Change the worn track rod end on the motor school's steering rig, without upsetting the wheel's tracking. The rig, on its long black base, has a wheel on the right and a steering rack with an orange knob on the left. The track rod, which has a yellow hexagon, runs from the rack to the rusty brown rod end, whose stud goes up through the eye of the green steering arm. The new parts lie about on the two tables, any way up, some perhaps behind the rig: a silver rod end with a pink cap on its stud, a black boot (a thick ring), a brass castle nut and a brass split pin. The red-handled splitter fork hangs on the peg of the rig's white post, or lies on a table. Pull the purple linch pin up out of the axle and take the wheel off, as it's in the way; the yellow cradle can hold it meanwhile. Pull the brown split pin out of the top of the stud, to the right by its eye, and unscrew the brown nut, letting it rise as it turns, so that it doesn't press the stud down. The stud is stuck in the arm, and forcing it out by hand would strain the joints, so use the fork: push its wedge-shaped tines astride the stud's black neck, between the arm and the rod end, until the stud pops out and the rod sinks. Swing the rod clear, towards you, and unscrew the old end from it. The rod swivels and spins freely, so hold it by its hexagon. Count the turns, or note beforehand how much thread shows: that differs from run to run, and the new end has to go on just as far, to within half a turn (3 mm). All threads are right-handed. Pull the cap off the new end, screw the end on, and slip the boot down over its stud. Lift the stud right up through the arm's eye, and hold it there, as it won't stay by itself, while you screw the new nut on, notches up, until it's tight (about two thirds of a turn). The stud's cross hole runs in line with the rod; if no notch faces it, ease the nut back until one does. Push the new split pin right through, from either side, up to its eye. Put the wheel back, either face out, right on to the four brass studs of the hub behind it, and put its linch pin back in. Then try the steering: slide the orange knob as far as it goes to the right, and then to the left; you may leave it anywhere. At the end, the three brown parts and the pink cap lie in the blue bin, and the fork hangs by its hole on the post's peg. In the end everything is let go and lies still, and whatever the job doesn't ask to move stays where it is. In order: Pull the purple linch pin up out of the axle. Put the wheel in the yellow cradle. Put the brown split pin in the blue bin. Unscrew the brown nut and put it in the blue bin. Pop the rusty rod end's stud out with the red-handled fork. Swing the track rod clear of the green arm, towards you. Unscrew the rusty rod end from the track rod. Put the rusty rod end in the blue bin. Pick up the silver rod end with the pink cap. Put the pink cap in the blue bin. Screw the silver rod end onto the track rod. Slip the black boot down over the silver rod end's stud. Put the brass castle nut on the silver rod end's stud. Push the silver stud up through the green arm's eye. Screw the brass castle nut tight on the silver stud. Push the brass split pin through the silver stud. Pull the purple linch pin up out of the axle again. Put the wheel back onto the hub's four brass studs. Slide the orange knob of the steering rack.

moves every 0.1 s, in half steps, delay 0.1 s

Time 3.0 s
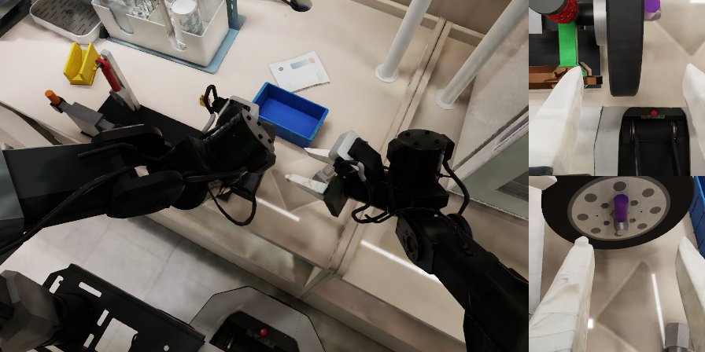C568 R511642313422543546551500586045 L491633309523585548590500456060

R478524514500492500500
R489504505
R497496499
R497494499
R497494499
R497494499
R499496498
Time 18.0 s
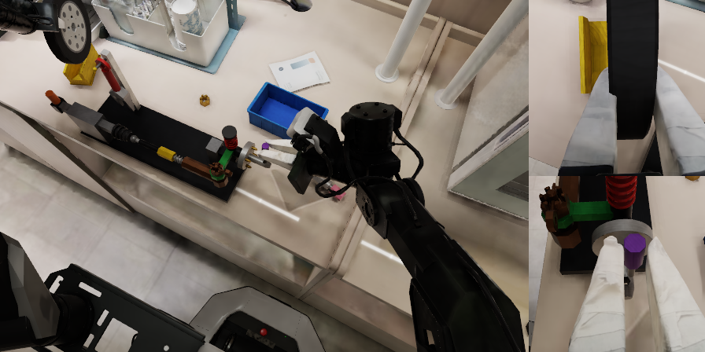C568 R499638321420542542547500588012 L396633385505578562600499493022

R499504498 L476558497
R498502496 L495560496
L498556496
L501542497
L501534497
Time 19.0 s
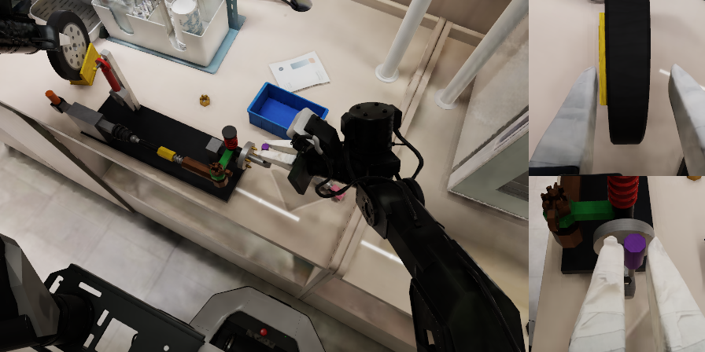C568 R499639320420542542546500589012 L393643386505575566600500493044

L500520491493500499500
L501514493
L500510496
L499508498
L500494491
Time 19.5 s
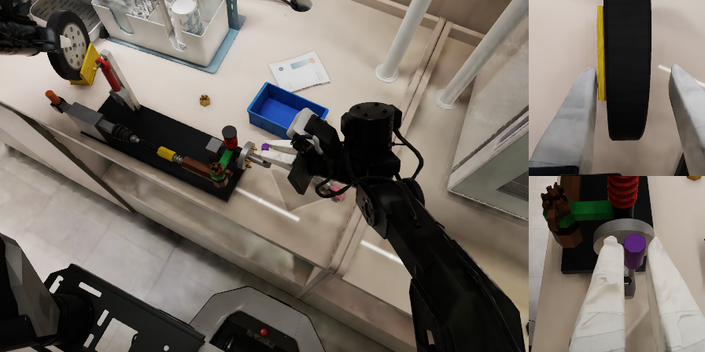C568 R499639320420542542546500589012 L393644386505577564600500493044

L499482485
L496460471
L494440458
L494442462
L496456471
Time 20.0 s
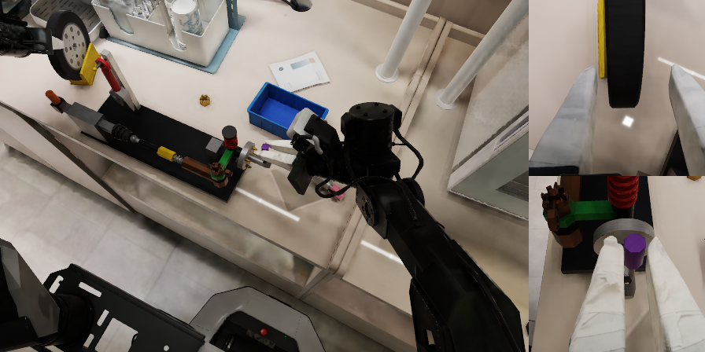C568 R499639320420542542546500589012 L393636379504577563600500493044

L499478485
L499494494
hold
hold
hold
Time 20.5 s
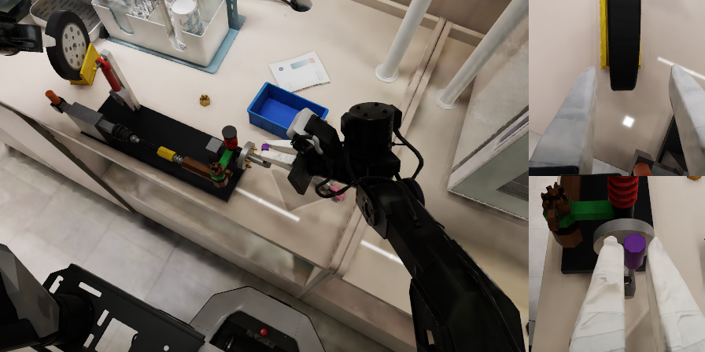C568 R499639320420542542546500589012 L393634377504577563600500493044

hold
R498502496499498498490
R495502494
R495500496
hold
R500496500
R501494502
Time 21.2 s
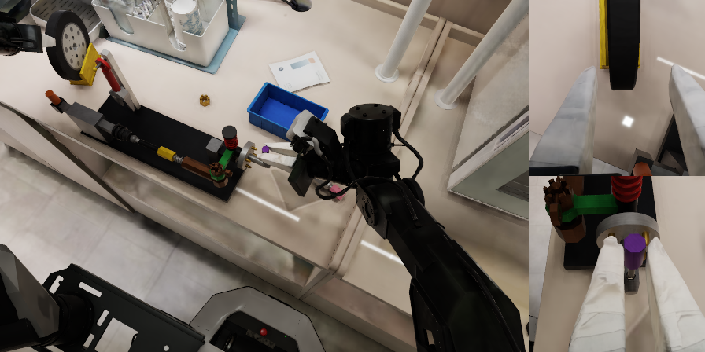C568 R499640319420544541546501589012 L393634377505577563600500493044

R501494502
R501496502
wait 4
R496498502
R496496505
R497498504
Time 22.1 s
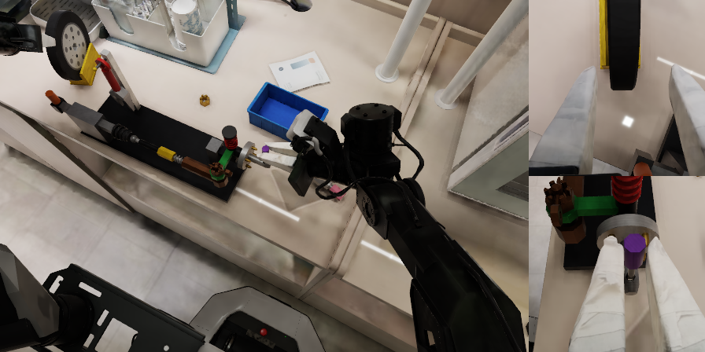C568 R499638320420543541546500589012 L393634377505577563600500493044

hold
R500506500
R500506500
R500506500
R500504500
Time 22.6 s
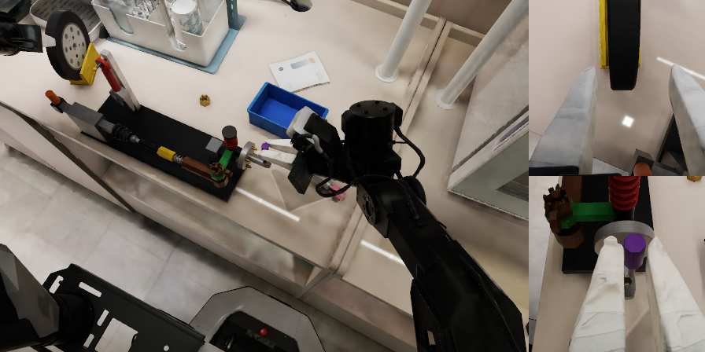C568 R499638320420543541546500589012 L393634377505577563600500493044

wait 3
R498502496
R497504495
R497510495
R499514498
R500518500
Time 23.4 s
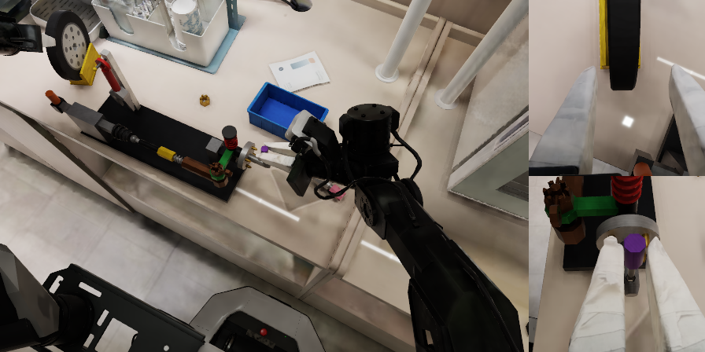C568 R499640320420543541546500589012 L393634377505577563600500493044

R502522499
R499530498
R498542496
R498542496
R497538495
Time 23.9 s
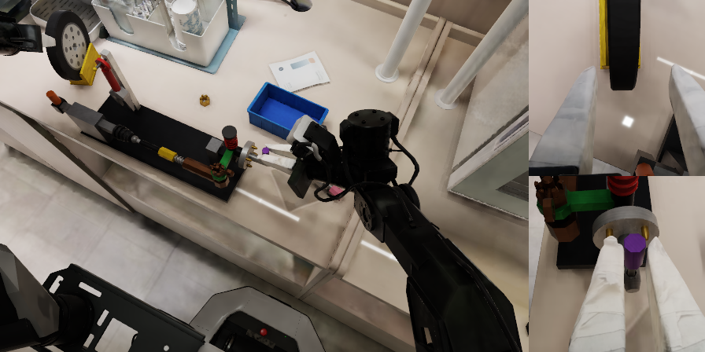C568 R499645320420543542546500589012 L393634377505577563600500493044

R498516496
R498506496
R498504496
R498504496
R498504496
R498504496
R498502496
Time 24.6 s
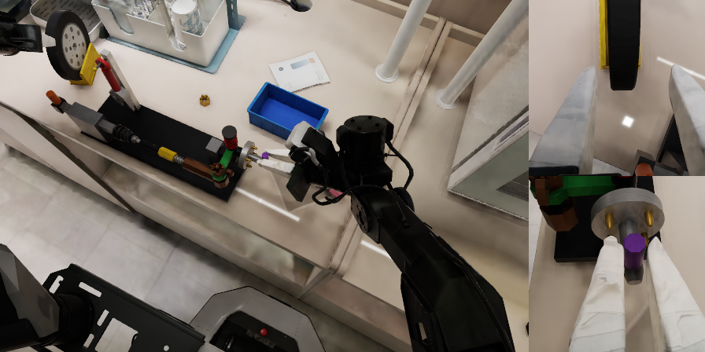C568 R499647320420543542546499589012 L393634377505577563600500493044

R498502496
R499502498
hold
hold
hold
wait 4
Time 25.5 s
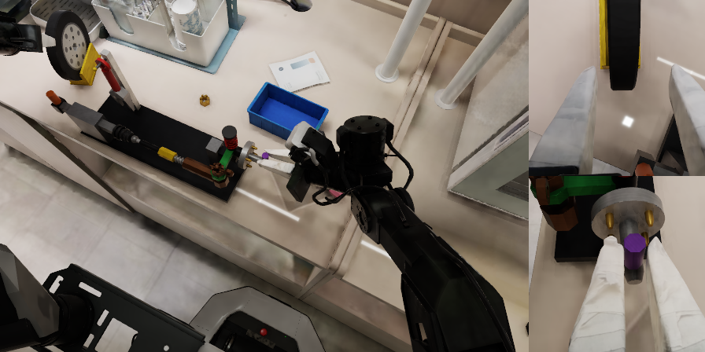C568 R499647320420543542546499589012 L393634377505577563600500493044

R497502499500500500519 L519502479497510504496
R497502499500500500519 L536502460495518507500
R503498501500500500516 L558500433492530511500
R513490504 L575496417490540516500
R531476495 L583498406488544517500
R548466484 L583498408488544517500
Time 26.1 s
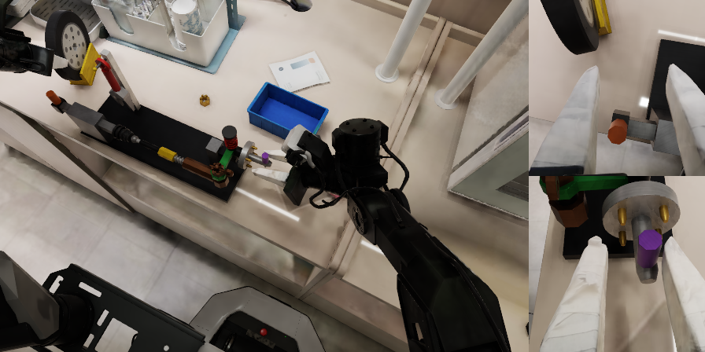C568 R499648318419544539544501590030 L405634362511582555594510467041

R547464487 L585500412490546516500
R535472494 L588500413491546518500
R534478474504518500540 L589500414491548518500
R539478449503534501540 L591500418492550520500
R552466422505548502527 L593500422492550520500
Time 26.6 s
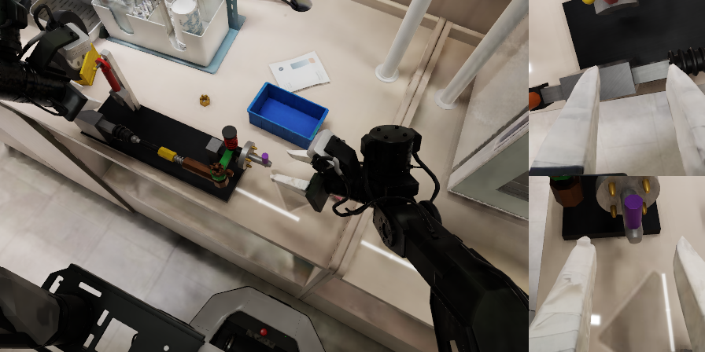C568 R509644312425544549555502583062 L426634342518589543570519431041

R561458408508556503508 L595500422493552522500
R569462398507562501500 L598498428493554522500
R574462390507564501500 L600498431493556522500
R573458387508562503500 L602498437495556521500
R569460393506558504500 L607500441497556520500
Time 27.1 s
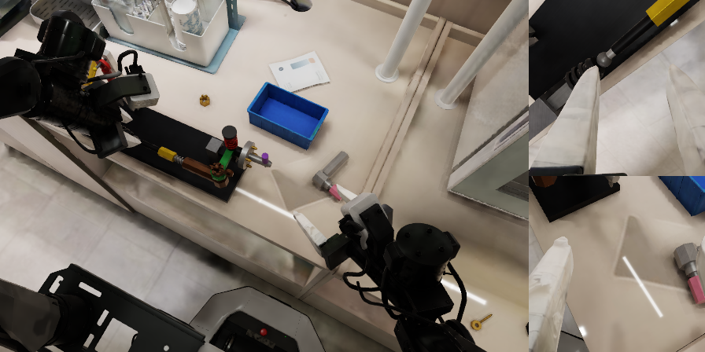C568 R525635291458540582589500546070 L448634325517594528529523407041

R557468413505548502500 L608502443496558522500
R544472428505540502500 L610502447496560522500
R523478461505522502500 L612502452497560521500
R508486485504506500500 L614502455497560521500
R504490500 L600502463498552519500
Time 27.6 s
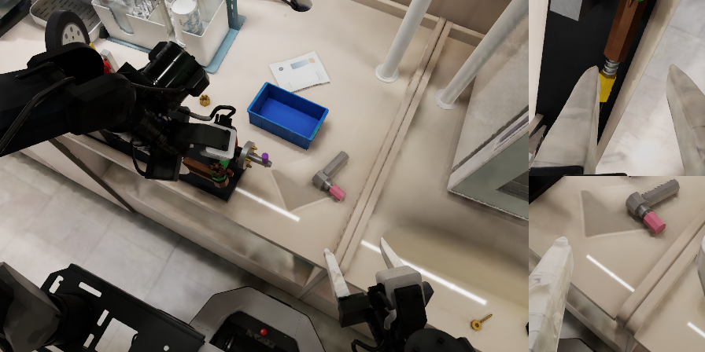C568 R533632276481539590598500521070 L474635312511598517476520405041

R504488503 L585502473498544514500
R504490503 L548500484499524507500
R504490503 L521500496501508502500
R504492503
R503494501
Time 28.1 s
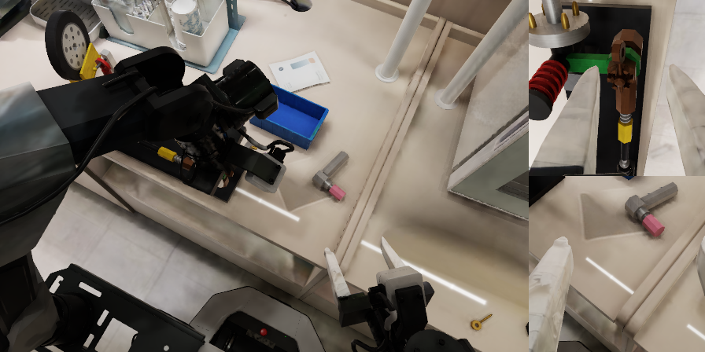C568 R533631277481538591598500520070 L485635308507599514457516411041

R503496501
hold
hold
hold
L498514505503500501487
